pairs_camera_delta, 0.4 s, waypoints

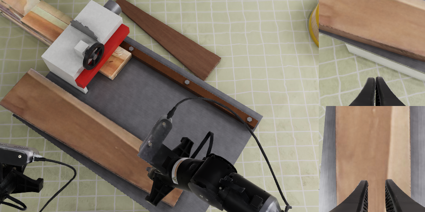R -11 130 766, -44 6 90, 52 -80 31, 14. L -281 111 743, 14 -33 93, 98 20 -8, 0. Camera 934, 0 -36 -93

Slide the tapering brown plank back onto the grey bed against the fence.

R: position x=+11 y=+12 z=+10 rotation rx=-0.9 ry=+1.9 rz=-0.2 grip=+42
